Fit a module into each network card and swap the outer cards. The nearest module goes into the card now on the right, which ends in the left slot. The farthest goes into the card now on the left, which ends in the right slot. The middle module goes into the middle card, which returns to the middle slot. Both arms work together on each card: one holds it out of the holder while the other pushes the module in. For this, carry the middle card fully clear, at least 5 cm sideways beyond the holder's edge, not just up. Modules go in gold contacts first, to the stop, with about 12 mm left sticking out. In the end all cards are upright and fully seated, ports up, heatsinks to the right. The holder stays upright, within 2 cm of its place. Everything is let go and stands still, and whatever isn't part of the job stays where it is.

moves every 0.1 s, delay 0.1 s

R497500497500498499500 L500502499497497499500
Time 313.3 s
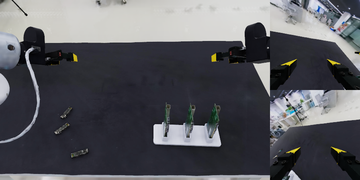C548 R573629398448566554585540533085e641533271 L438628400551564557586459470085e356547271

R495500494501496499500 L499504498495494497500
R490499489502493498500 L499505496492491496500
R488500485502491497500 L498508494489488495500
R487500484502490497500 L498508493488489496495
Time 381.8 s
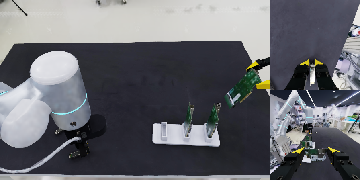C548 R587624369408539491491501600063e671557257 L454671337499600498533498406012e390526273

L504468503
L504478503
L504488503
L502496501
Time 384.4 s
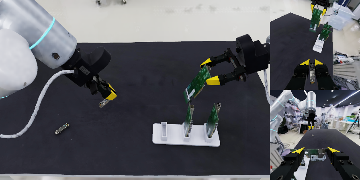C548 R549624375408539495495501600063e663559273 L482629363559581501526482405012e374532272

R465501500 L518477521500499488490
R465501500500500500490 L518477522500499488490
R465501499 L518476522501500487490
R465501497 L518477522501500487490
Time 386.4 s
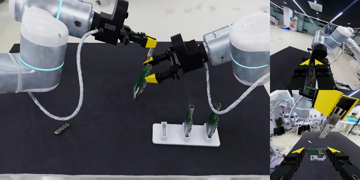C548 R506625380408539495496501600063e642561296 L513602387593538501512473405012e376552293

R493499500 L500506502
R493499500 L501506502
R493500501 L501507501
R494500501 L501506501
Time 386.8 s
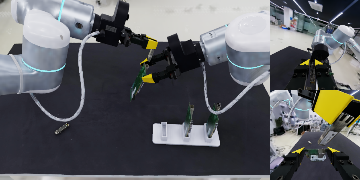C548 R504625380408539495496501600063e641561297 L514603387593538501513473405012e377553294

R497499500 L500504501
R498499500 L499503501
L499502501
L499502501
L499502501
hold
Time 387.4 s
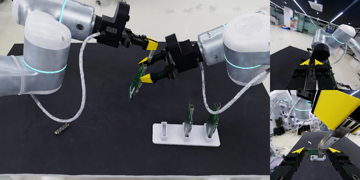C548 R503625380408539495496501600063e640561297 L514604387593538501513472405012e377554294

hold
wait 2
L500503500499500503490
L499505500499500507490
L500502501500501506490
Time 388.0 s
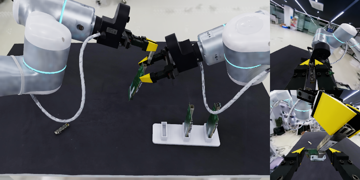C548 R503625380408539495496501600063e640561297 L514606387591542501514471405012e378553294

L500500501501501504490
L499503502500500504490
L499505500499500504490
L499504500
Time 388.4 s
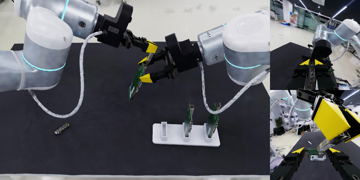C548 R503625380408539495496501600063e640561297 L513607387588547500515472405012e380551294

L499504500
L499504500
L499504501
L499504503
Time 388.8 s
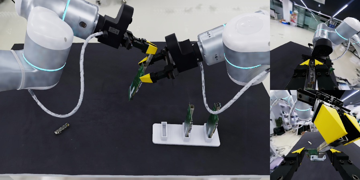C548 R503625380408539495496501600063e640561297 L513608387588547500515472405012e380550294

L500504504
L500502504
L500502503
L501503504
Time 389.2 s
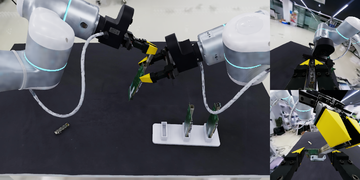C548 R503625380408539495496501600063e640561297 L513609388588547500515472405012e381551295

L501503502503501500490
L500502500505502499490
L498501497506502497490
L497501495507502497490
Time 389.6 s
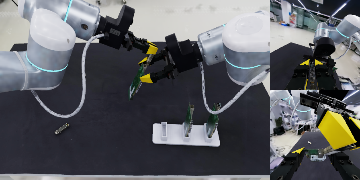C548 R503625380408539495496501600063e640561297 L514610389589546502512479403012e380553295

L497501494506502497490
L497501494506502497490
L496502494506502497490
L496503493506502497490
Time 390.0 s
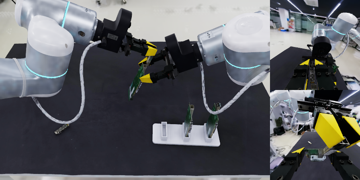C548 R503625380408539495496502600063e640561297 L513609387591542503508490401013e376556295

L496503495503501498490
L496504496502501498490
L496505496503502498490
L495506496503501498490
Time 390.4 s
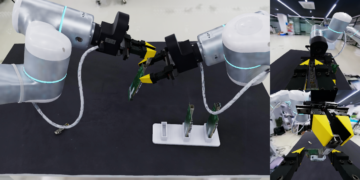C548 R503625380408539495495502600063e640561297 L513609385592538504506496400013e373558295

L495506497502501499490
L495508497
L494510498500500500490
R501499501 L500500500
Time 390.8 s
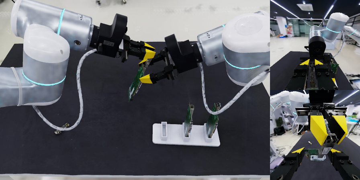C548 R502626380408539495495502600063e640561297 L512609384593537504504500400013e371560295

R501498502 L500500500500500500490
R501498502
hold
L499502500
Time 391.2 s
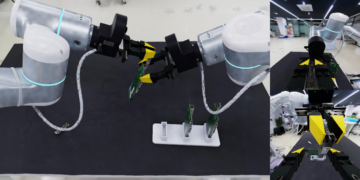C548 R503625380408539495495501600063e640561297 L512609384593537504504500400013e371560295

L499503500
L500498501497499500490
L502494501495498500490
L501494503493497501490
L500495504491497501490
R500502498 L498496505490496501490
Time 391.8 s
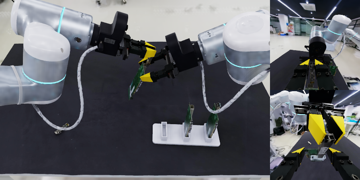C548 R503624380408539496496501600063e640561297 L513608385593538503508488401013e373558295

R500502498 L497496506490496501490
R500502498 L498496505490496501490
R499502499 L498495506490495500490
L499496504495498500490
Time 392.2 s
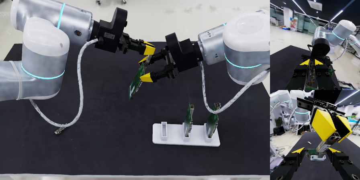C548 R503625380408539496496501600063e640561297 L512607387592539503515472405013e374556294

L500497501
L500497501
L501498500
L501498500
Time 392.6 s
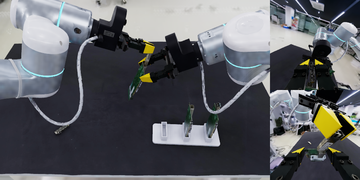C548 R503625380408539495496501600063e640561297 L512607387592539503515472405013e375555294

L501498500
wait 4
L501501501499500504490
L502503501499501507490
L502503502500502507490
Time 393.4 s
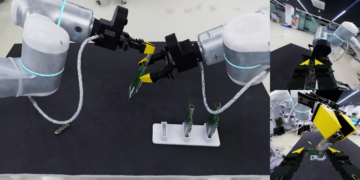C548 R503625380408539495496501600063e640561297 L512608387590543501515471406013e377553294

L502504502500502507490
L500504503500501504490
L500503503
L499505501
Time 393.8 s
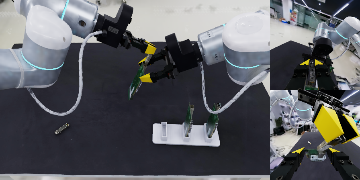C548 R503625380408539495496501600063e640561297 L512608387587549500515472405013e380551294

L499506500
L498505501
L499505502
L501505504
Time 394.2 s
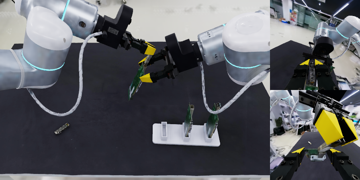C548 R503625380408539495496501600063e640561297 L512610387587549500515472405013e380551294

L500504504
L500504504
L501504504
L500504502502500500490
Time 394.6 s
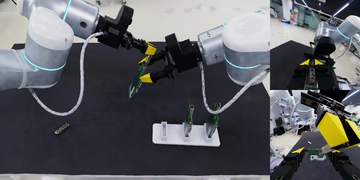C548 R503625380408539496496501600063e640561297 L513610389587548499515472405013e380552295

L499504500505501499490
R499499498 L498503498507502497490
R499499498 L496503497507502496490
R499499498 L495503496506501497490
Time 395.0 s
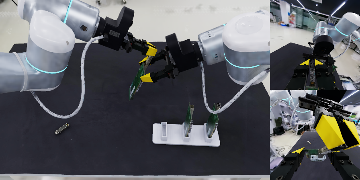C548 R503625381408539496496501600063e640561297 L513610388589546501511481402012e379554295

R499499498 L495503496506501497490
R499499498 L495502496506502497490
R499499498 L495502496506502497490
L496502498504501498490
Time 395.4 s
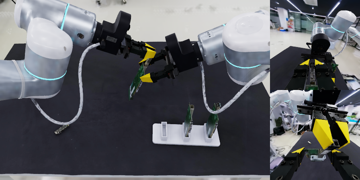C548 R503625380408539496496501600063e640561297 L512611386590543503507491401012e375557295

L495503498502500498490
L495503498504501497490
L495504497504501497490
L495504498502500498490
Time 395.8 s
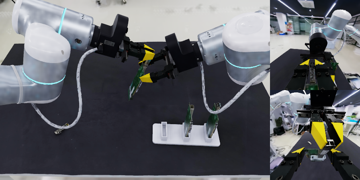C548 R503625380408539495496501600063e640561297 L511612385592540503505496400012e372559295

L496504498
L496503498502500499490
L496504498
L497505499
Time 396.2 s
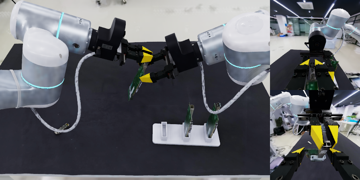C548 R503625380408539495495501600063e640561297 L510613384592539504505498400012e370561295

L497506500
L497506500
L497506500
L497506500
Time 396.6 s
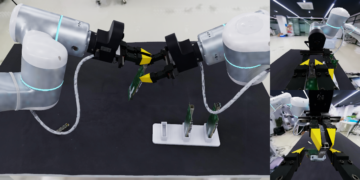C548 R503625380408539495495501600063e640561297 L509615384592539504505498400013e369562295

L498506500
L498507500
L498506499
L497506499
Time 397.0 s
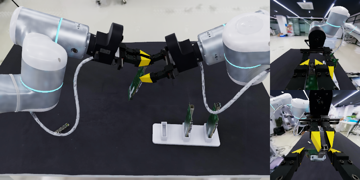C548 R503625380408539495496501600063e640561297 L508616384592539504505498400013e369563295

L497506499
L497506500
L498505500
L498506500
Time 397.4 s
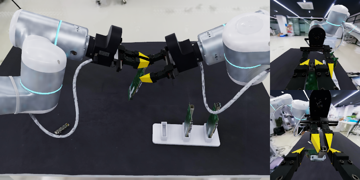C548 R503625380408539495496501600063e640561297 L508618384592538504505498400013e368564295

L498506500
L498507500
L498506500
L497508500
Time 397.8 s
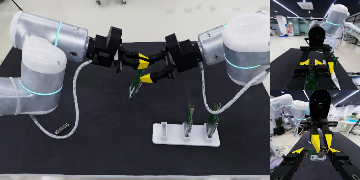C548 R503625380408539495496502600063e640561297 L508619384592538504505499400013e368565295

L496509499
L496509500
L495510500
L494512500
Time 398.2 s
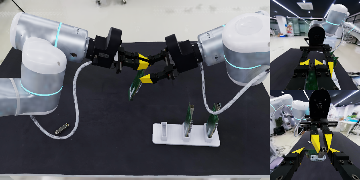C548 R503626380408539495496502600063e640561297 L507619384592538504505499400013e368565295

L500500500500500500490
hold
R500498501
L499502500
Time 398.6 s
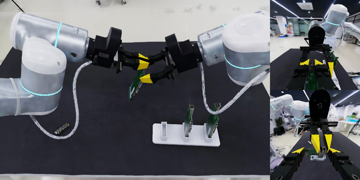C548 R503625380408539495496502600063e640561297 L508619384592538504505499400012e367565295

L499502499
L499502499
L499502500500500500514
L499503499
L498501499500500500509
R501502499 L496500499
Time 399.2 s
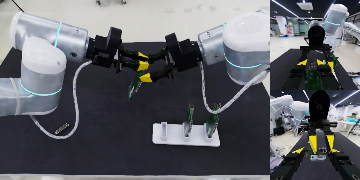C548 R503624380408538495496501600063e640561297 L507619384592538504505499400024e367565295

R500502499 L489494499
R500502499 L482490500
R502503497500501497490 L472495497498498504506
R503503494501502495490 L467502494496496508506
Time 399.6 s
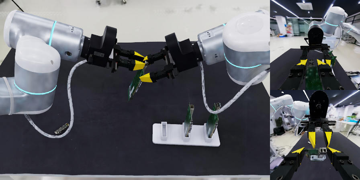C548 R503625381408540497497501600063e640560296 L502617383592539503505497400026e365561291

R502503486502501493490 L465511492495495511505
R502504480502501491490 L467515490494495513500
R503504478502501489490 L468517489494495513500
R503504477502501489490 L469516490495495513500
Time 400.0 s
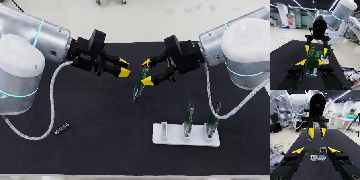C548 R505626376413550501501500600063e638553293 L489624379584554505513489401031e364552284

R503504478503501489490 L469517490494495513500
R504505478502501489490 L469517489494496513500
R504505478502501489490 L468516491495495513505
R504504479503501489490 L467515493495494513505
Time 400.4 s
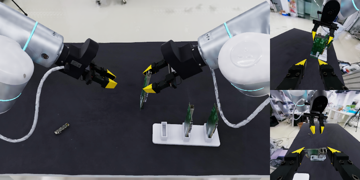C548 R507627369421561505504497600063e635543287 L477632374572569504522483404033e365544277

R504504479503501489490 L468516492495495513500
R504505478502501489490 L469516493495495512500
R504505479502501489490 L469515493496494512500
R504505479502501489490 L468515492496494513500
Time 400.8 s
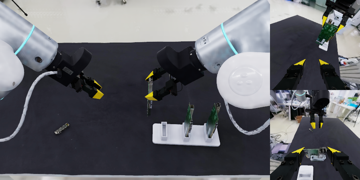C548 R509629363431572509507494600063e630534280 L465640370558581503533480408036e366539273

R505505479503501489490 L469515491496494513500
R505504480503501489490 L470515493497493512500
R505505480502501489490 L470515492497493512505
R505504481502501489490 L470516490497493513505
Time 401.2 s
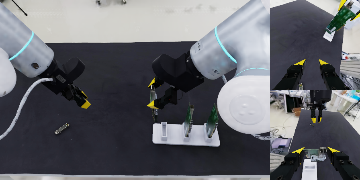C548 R510630356442581513508490599063e624526273 L453648365542591502545481413038e368535269

R505505481502501490490 L470515492498493513505
R505505482502501491490 L471515492498493512500
R504507485502501492490 L470516491498493512500
R504508487502500493490 L470516491498493513500
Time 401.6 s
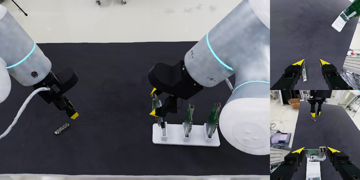C548 R512632350453587517509486599063e618520267 L439656360523597502559488420042e371532267

R503510491501500495490 L473514492498494512500
R502511495 L479512494498495510500
R501510498 L483510495498496508500
R501508498 L491505498499498504500
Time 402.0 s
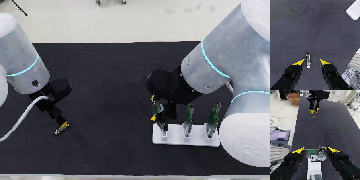C548 R513634349456588518509484598063e615518266 L430661357510600500566494425042e373530266

R501505498 L493503499500498503500
R501504499 L492504498500498504500
R501503499 L492504497499499504500
R501503499 L494503498499499503500
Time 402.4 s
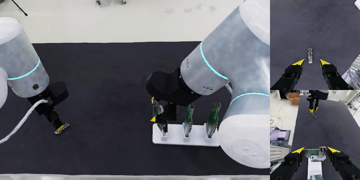C548 R512635349456588518509485598063e614518266 L427663356505600499568496427042e374530267

R501502499 L496502500500498502500
L496502500500499502500
L496502500500499502500
L497502500500499502500
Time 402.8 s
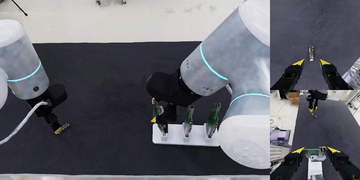C548 R513635348456588517509485598063e614518266 L425664355502600499570498428042e375529267

L497502499500499502500
L498501500
hold
hold
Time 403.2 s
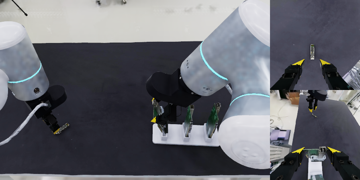C548 R513635348456588517509485598063e614518266 L424665355501600499570499429042e375529267

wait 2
R498502501
R496504502
R497505502
R499506501
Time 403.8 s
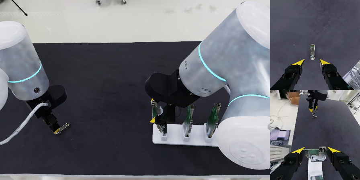C548 R512636348456588517509485598063e613518267 L424664355501600499570499429042e375529267

R500506501
R501507500
R500506499
R499504497
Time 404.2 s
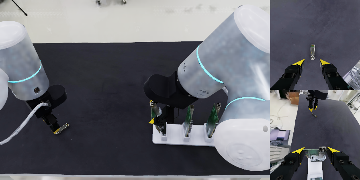C548 R511638348456588518509485598063e611518268 L424664355501600499570499429042e375529267

R498502497
R498502496
R498501498
R499501499499500500490
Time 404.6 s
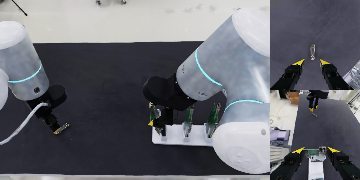C548 R511638348456588518509485598063e611518268 L424664355501600499570499429042e375529267

R500501501498500501490
R501501503497500502490
R502501504496500502490
R503501505496501502490
